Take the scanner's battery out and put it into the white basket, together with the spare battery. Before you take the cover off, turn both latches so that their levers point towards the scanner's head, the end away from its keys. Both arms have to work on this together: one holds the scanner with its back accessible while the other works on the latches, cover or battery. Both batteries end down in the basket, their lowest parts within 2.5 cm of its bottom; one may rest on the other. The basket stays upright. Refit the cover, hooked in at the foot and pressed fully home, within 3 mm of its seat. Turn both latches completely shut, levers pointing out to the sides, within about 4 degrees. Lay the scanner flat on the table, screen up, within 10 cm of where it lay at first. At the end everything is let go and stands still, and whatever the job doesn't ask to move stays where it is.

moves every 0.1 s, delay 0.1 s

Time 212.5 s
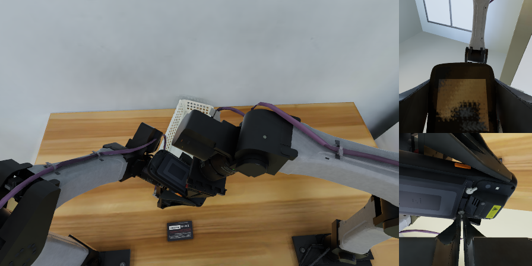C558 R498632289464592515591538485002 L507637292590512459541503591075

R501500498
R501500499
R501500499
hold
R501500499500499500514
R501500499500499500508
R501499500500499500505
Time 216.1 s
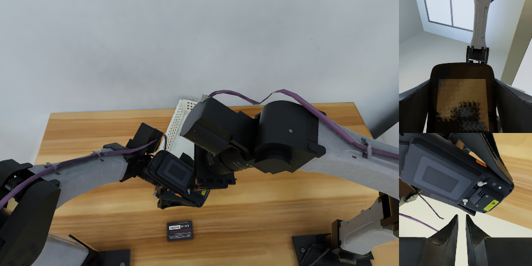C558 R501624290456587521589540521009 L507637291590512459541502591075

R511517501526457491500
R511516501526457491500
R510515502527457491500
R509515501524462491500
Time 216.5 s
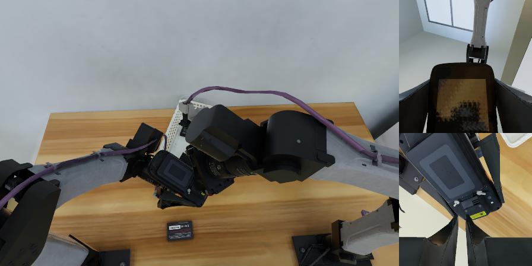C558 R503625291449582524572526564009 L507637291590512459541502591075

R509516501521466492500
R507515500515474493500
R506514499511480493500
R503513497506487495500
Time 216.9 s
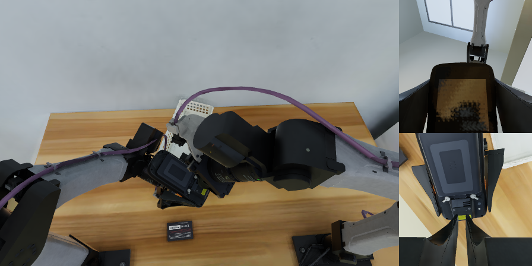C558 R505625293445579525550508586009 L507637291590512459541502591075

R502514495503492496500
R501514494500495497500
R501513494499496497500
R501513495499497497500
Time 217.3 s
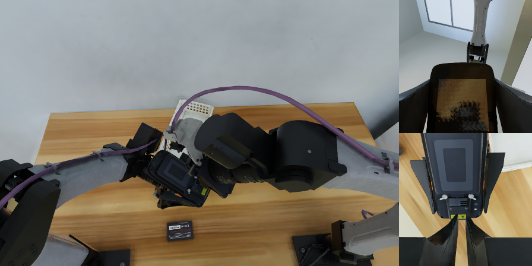C558 R505625293444579525544502590009 L507637291590512459541502591075

R501513495498498497500
R500511495498498498500
R499507496
R499505497
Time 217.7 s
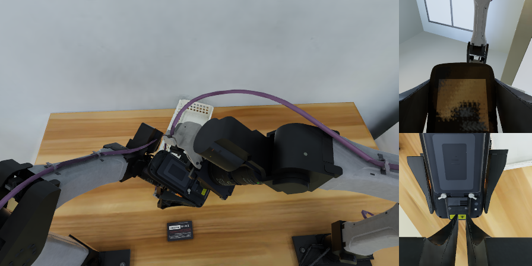C558 R506628293445580524542501591009 L507637291590512459541502591075

R499502498
R499502498
R499502499
hold
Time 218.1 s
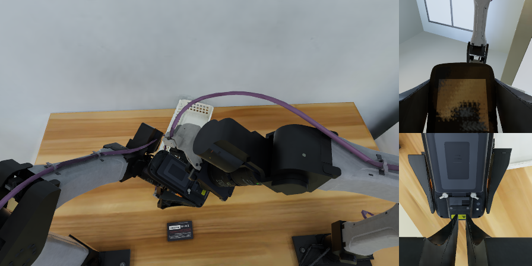C558 R505628292445580523542502591009 L507637291590512459541502591075

hold
hold
R499502500500501500535
R499503501500501500535
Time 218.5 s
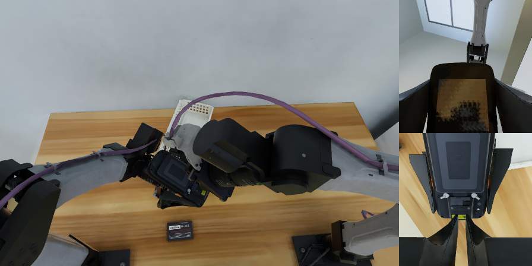C558 R505628292445580523542502591017 L507637291590512459541502591075

R499504501500501499519
R498504501
R497506502
R495508502
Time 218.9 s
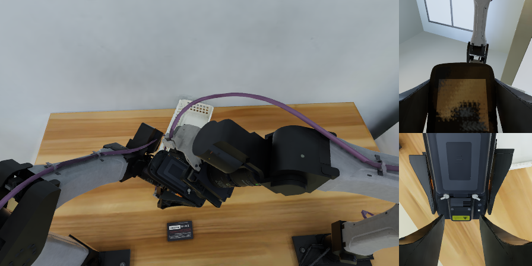C558 R505629292445580523541502591044 L507637291590512459541502591075

R496510502
R496512502
R496511502
R497509502
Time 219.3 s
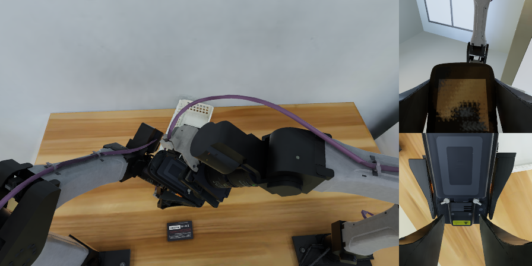C558 R504630292444580523541502591044 L507637291590512459541502591075

R498507502
R498506502
R499506502
R499505502
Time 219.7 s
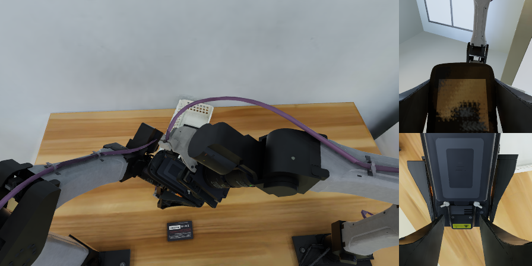C558 R503631292445580523541502591044 L507637291590512459541502591075

R500502501
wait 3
R499499501
R497498502
R496498503
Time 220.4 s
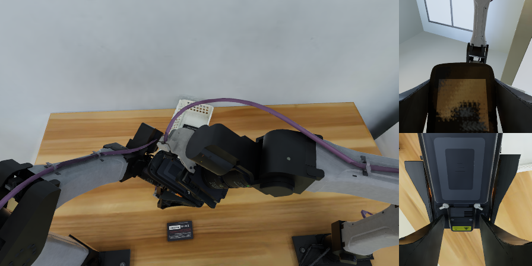C558 R503633292446581523541502591044 L507637291590512459541502591075

R495496503
R494494504
R493493504 L499498499
R492492504 L499497499
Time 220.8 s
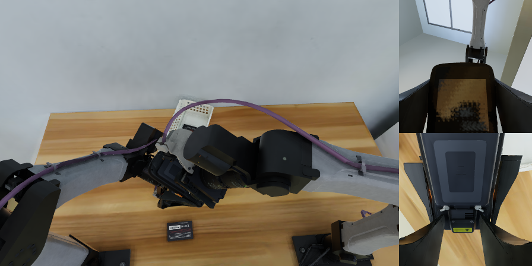C558 R503633292447582523542502591044 L507638291590514459541502591075

R492491504 L499497499
R492491504 L499497499
R492491504 L499497499
R492491504 L499497499
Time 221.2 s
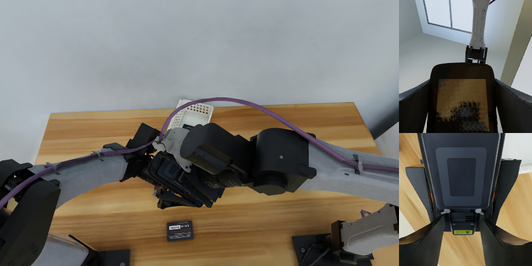C558 R502633293447582523542502591044 L507638291590514459541503591075

R491491504 L500497500
R492492504
R493492504
R493493504
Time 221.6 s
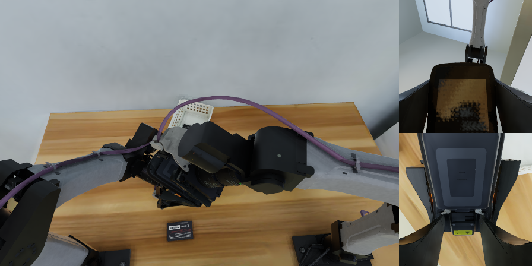C558 R501633293447582523542502591044 L506638291591513459541502591075

R493493504
R493493504
R493493504
R494494504
R495495504
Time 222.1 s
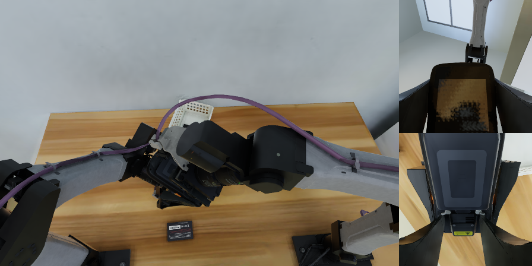C558 R500632293447582523541502591044 L506637291591512459541502591075

R497496503
R497497503
R498497503
R498497502
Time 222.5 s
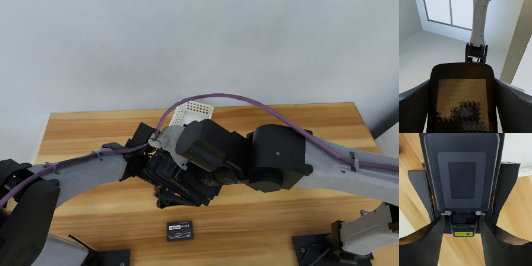C558 R500632293447582523542502591044 L506637292591511459541502591075

R498497503
R498497503
R498497502
R498497502
R498497502
R498497502
R498497502
R499498502
R501498502
R501498503
R501498503
R500498504
R500498504
R499497504
R498497504
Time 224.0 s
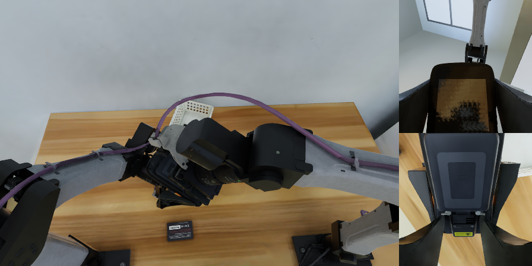C558 R500632293447582522542503591044 L506637292591512459541503591075

R498497504
R498497504
R498497504
R497497504
R497497503 L501501499
R497497503 L501501499
R498498503 L501502499
R497497503 L501502499
R497498503 L501502499
R497497503 L501502499
R498498503 L501502499
R498498503 L501501499
R498498503 L501502499
R500499502 L501502499
R502499501 L501502499
R505501499503499501500 L501502499
R507502497 L501502499
R509503497 L501502499
R510503497 L501501499
R510503497 L501501499
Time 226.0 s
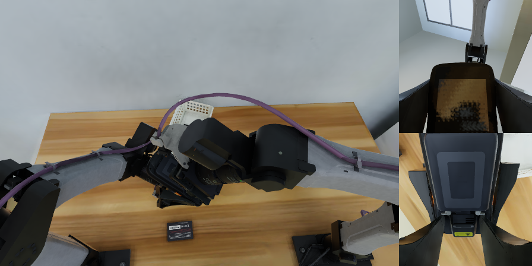C558 R500631293445581522542503591044 L506637292591512459541502591075

R509503498
R509503498
R509503498
R509503499
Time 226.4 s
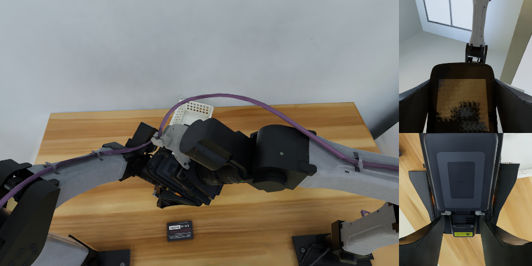C558 R500631293445580522542503591044 L507637292591512459541502591075

R508502499
R507502500
R505502499 L498500502
R504501498 L498499502
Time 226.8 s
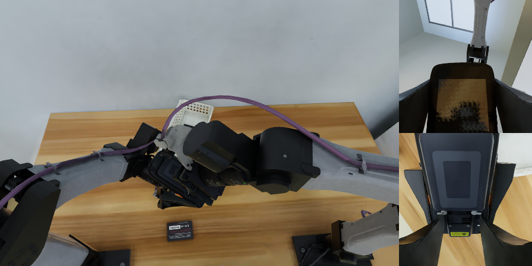C558 R502632294445580524542501591044 L507637291590513459541502591075

R502500498 L498499502
R502500498 L498500502
R501500498 L498500501
R501500498
R501500498
R501500498
hold
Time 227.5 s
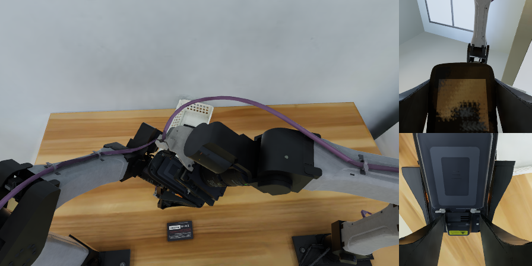C558 R502632294446580524542501591044 L507637291590512458542502591075

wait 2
R499500498499501500506
R499499497499501500506
R498499497
R496498498
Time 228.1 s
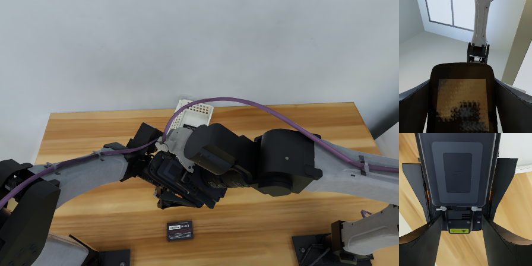C558 R503632293446581524541500591049 L507637291590512458542502591075

R496498498
R496498499
R496498500
R496498500
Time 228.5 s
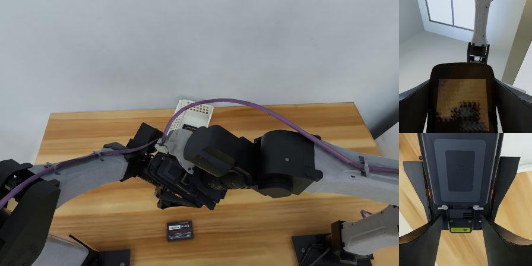C558 R503632292447581524541500591049 L507637291590512458542502591075

R496498500
R496498500
R496498501
R497498501
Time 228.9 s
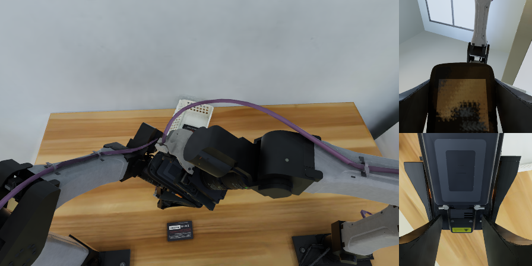C558 R503632292447581524542501591049 L507637291590512458542502591075

R497498501
R497498501
R497498501
R498499501
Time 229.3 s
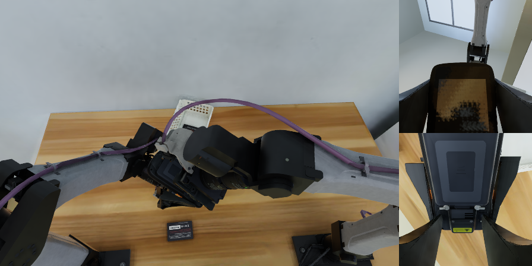C558 R502632292446581524542501591049 L507637291590512458542502591075

hold
hold
hold
R499499501
R498499502
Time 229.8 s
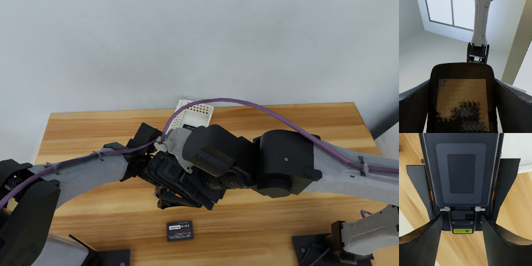C558 R502632292446581524542501591049 L507637291590512458542502591075

R498499503
R498499503
R498499504
R499499504
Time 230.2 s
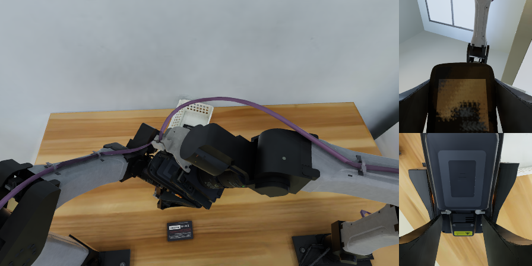C558 R501631292445580524542502591049 L507637291590512458542502591075

R500499505
R499499505
R498499504
R497498504
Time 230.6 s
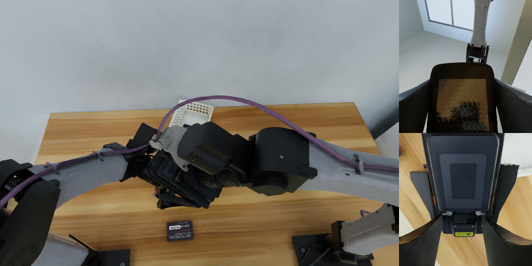C558 R500631293446581524542501591049 L507637291590512459541502591075

R498499504
R498499504
R499499504
R499499504
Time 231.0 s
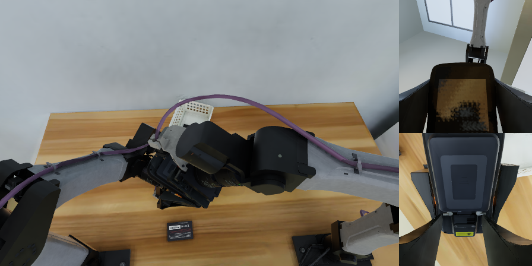C558 R500631293446581524542501591049 L507637291590512459541502591075

R499499504
R499500504
R499500503
R499500503
R499499503
R499500502
hold
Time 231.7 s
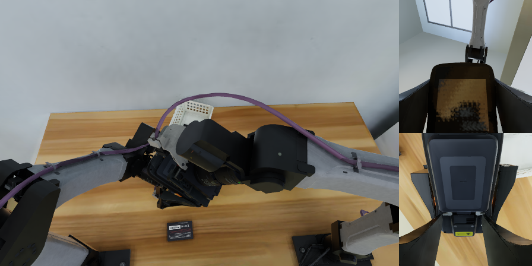C558 R500631293446581523542501591049 L506638291590513459541502591075

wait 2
R500498500
R501496500
R503496500
R505497499
R509502498
R510504497
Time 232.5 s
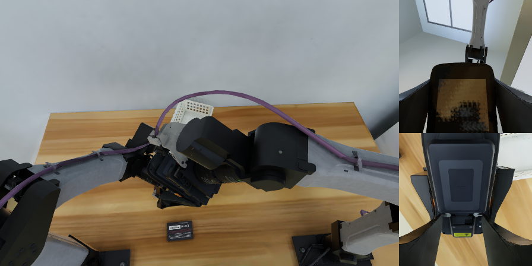C558 R499630294445580524541501591049 L506638291591513459541502591075

R512505496
R512508496
R512510496
R512510496
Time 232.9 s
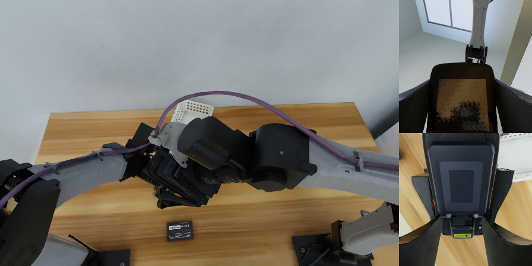C558 R499630294444579524541501591049 L506638291591513459541502591075

R512510496499500496500
R511510496499500496500
R511510496499500496500
R511510496499500496500
R511510496499500496500
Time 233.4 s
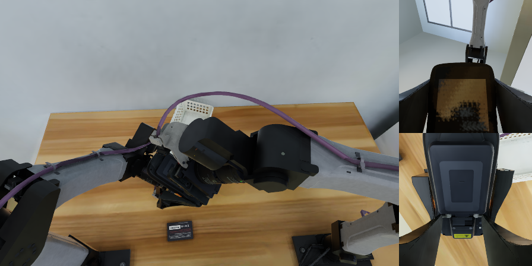C558 R499630294443579524541501591049 L506638291591513459541502591075

R510509497499501497500
R508506498
R505502499
R503499499
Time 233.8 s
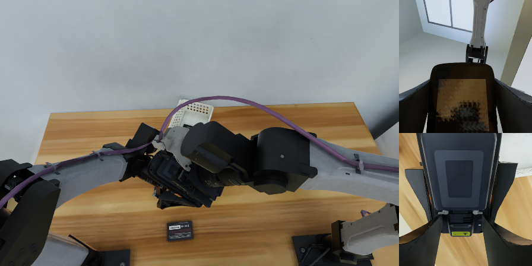C558 R501632293446581523541501591050 L507638291590513459541502591075

R502499499
R501499500
R501499499
hold
hold
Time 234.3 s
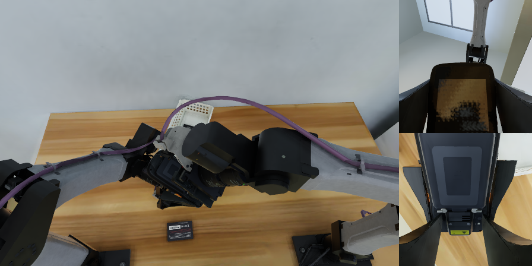C558 R502632294446581524541501591050 L507637291590512459541502591075

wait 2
R499499501
R498498502
R497498502
R496498502
R495497503
R494497503
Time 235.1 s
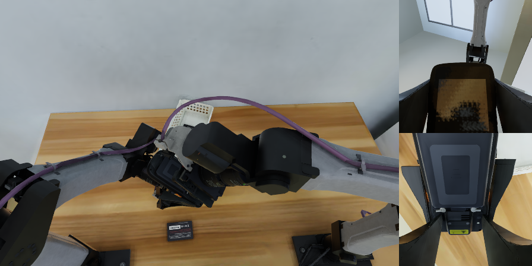C558 R502632294446581524542501591050 L506637291590512459541502591075

R493496504
R492495505
R491495505
R491495505
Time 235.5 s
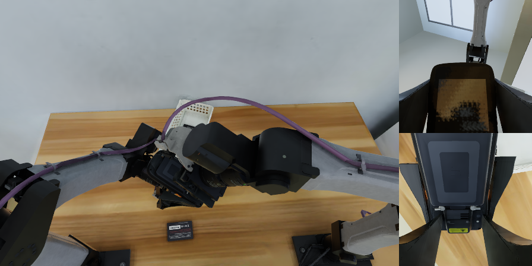C558 R503633294447581524542501591050 L506637291590512459541502591075

R490495504
R490495504
R490495504
R493497503
R496498502
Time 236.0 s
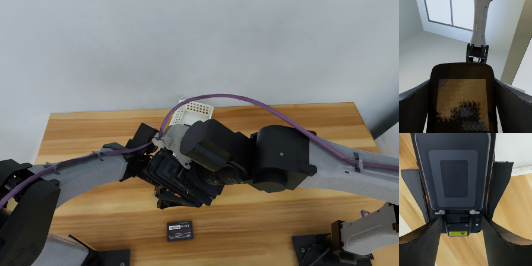C558 R501632294447581524542501591050 L506637291590512459541502591075

R497499501
R497499501
R497499501
R497499501
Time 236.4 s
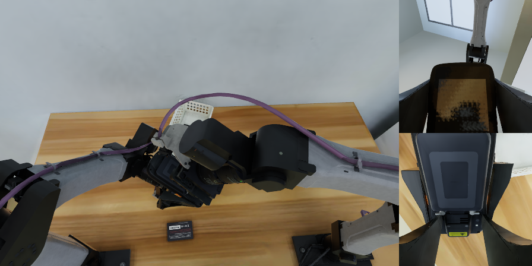C558 R501632294447581524542500591050 L506637291590512459541502591075

R497499500
R498499500
R498499500
R498499500
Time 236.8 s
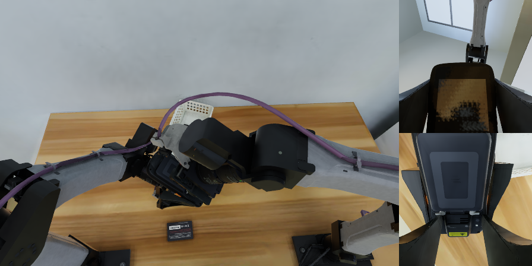C558 R501632295447581524541500591050 L506637291590512459541502591075

hold
hold
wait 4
R504500498500500500510
R509500496500500500510
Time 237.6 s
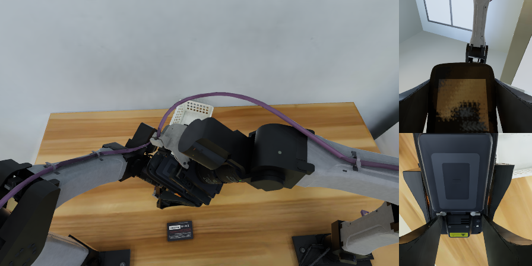C558 R501632295446581524541501591051 L506637291591512459541502591075

R514491492500500500506
R521482491
R533474491501502500500
R543466494501504500500
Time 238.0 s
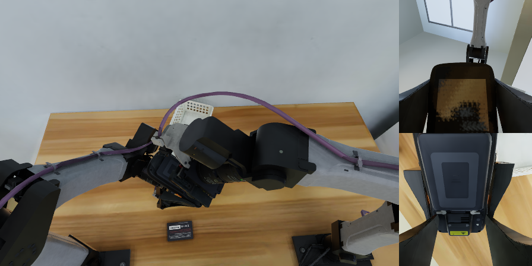C558 R502631294447582523542502591059 L507637291590513459541502591075

R543463496502505502500
R543471503501508502500
R547482510500511500500
R549489514499513498500
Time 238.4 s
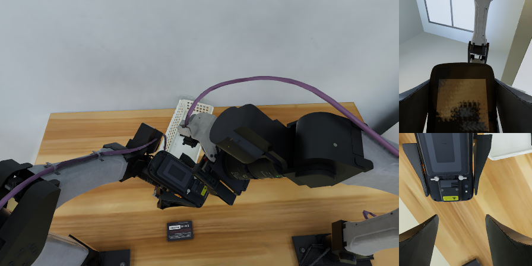C558 R513621294447581526547502588059 L507638291590513459541502591075

R551494513499513497500 L501498500505500500490
R552498513498513496500 L502497498510501501490
R553502512498513496500 L504496496515501502490
R553505512497513495500 L505495496521502501490
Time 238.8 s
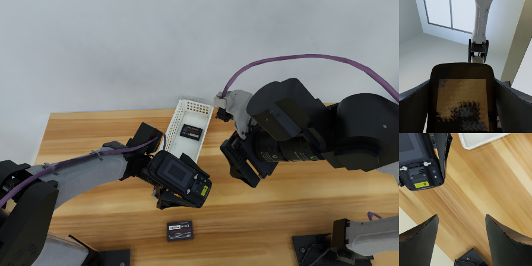C558 R526616302450580534560503580059 L507637291590515459541501591075

R553506510497512494500 L505497496522502501490
R552506509497511494500 L505499497522502501490
R551506508496511495500 L506501498521502502490
R551506507496510495500 L506500498521502502490
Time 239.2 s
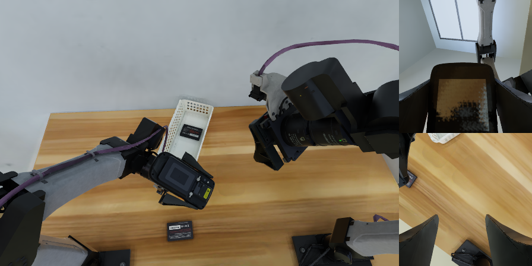C558 R540613309458581542573503568059 L508635289589523461543485589075

R549506505495509495500 L506500499521502502490
R547506504495508495500 L505500500520502502490
R546505504495507496500 L505501500520502503490
R544503503496506497500 L505501501520502503490
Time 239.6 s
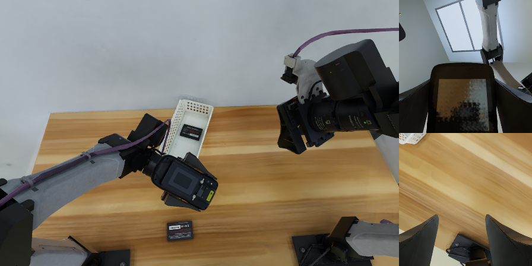C558 R555613317468582547584502554059 L510634289588532464545470584075

R543500502496506497500 L506501502521502503490
R542498502496506498500 L506501503521502502490
R540496503497506498500 L505502503521502503490
R539496504497505499500 L505502503521502503490
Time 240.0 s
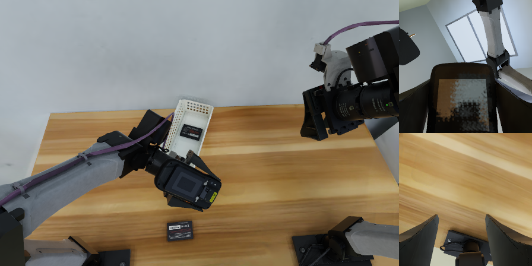C558 R569612323477584549592501540059 L512634289586540468548456576075

R538498504496505498500 L506502504521502503490
R536500505495505498500 L506502505521502503490
R534500505495505499500 L506502507521502503490
R534500506495505499500 L505502507521503503490
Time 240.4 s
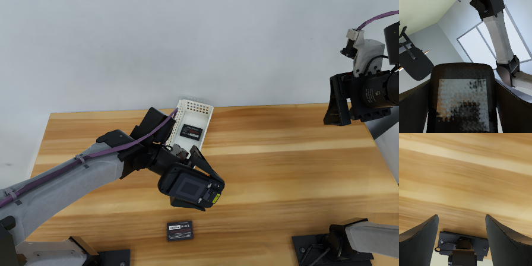C558 R584610329486585551597500526059 L513634289584547474551445566075

R533499505496505499500 L505502507521503503490
R533499506496505499500 L505502508521503503490
R533499505495506500500 L505503508521502503490
R532499506495506500500 L505502509522502503490
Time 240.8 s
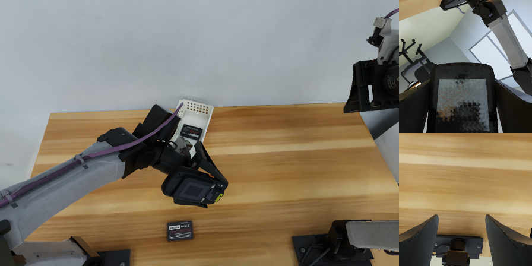C558 R597608336494585552599499512059 L515634290583553480554435554075

R518501500496502501500 L507503510524503503490
R504502494496498501500 L509501514528503503490
R495502489497496501500 L509502516530503504490
R494502489497496501500 L509504518531503504490
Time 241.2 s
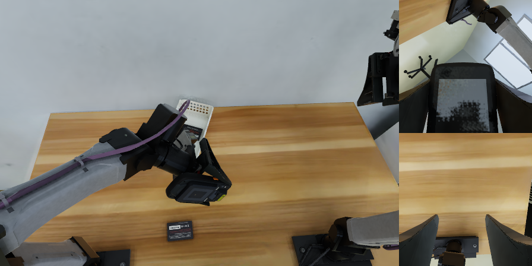C558 R605607339499586551600499505059 L517636291580558488558428538075

R494504489497496502500 L508505519532503504490
R494503489497496502500 L508505520532503505490
R495503491497496501500 L508505521532502505490
R496502493 L508504522532502505490
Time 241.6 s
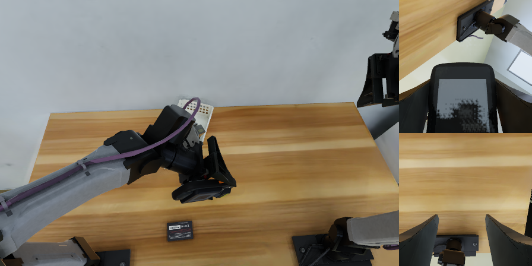C558 R604607338497587549600499507059 L520638294578563499562423514075

R498501495 L507505523532501506490
R498501496 L507507524532501506490
R499501497 L506508525532501507490
R499502498 L504512524531500508490
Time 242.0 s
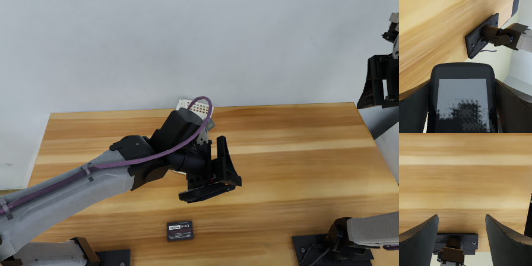C558 R604607337496587549600500509059 L523639297577563514564424489075

R500503499 L503516523530499509490
R500503499 L502521523530499510490
R500502500 L498529522529498512490
L496533522528497514490
